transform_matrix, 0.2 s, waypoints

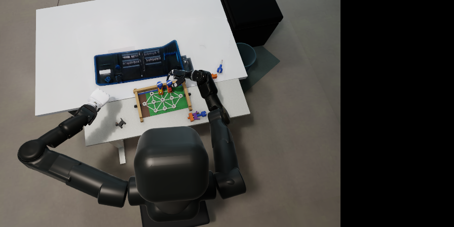R 548 -29 109, -36 79 -48, 92 39 -6, 31, tips -33 85 168, -36 139 179, -33 94 115, -52 95 113, -70 99 108. L 440 331 151, 15 23 -96, 84 -54 0, 51, tips 3 83 166, 5 153 179, 14 99 112, 32 102 111, 50 107 111. Camera 25 -5 1151, 31 -2 -95, -8 -100 -1
right matrix: -0.142 0.920 -0.365 0.548 0.467 0.387 0.795 -0.029 0.873 -0.057 -0.485 0.109; gripper: 0.031; thumb: -0.033 0.085 0.168; index: -0.036 0.139 0.179; middle: -0.033 0.094 0.115; ring: -0.052 0.095 0.113; little: -0.070 0.099 0.108
left matrix: 0.520 0.841 0.148 0.440 0.810 -0.540 0.227 0.331 0.271 0.002 -0.963 0.151; gripper: 0.051; thumb: 0.003 0.083 0.166; index: 0.005 0.153 0.179; middle: 0.014 0.099 0.112; ring: 0.032 0.102 0.111; little: 0.050 0.107 0.111

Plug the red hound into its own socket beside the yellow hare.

right matrix: -0.138 0.921 -0.364 0.546 0.475 0.384 0.792 -0.032 0.869 -0.063 -0.490 0.105; gripper: 0.000
left gripper: 0.057; thumb: 0.003 0.083 0.165; index: 0.005 0.152 0.179
